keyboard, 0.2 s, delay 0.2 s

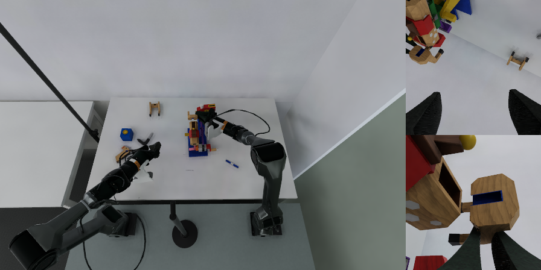R -8 803 573, -86 5 51, 0 -99 10, 15. L -198 764 383, 30 48 82, -86 51 2, 65. Camera 980, 1 87 50, 100 -1 0

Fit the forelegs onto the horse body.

R> a1 f2 x15
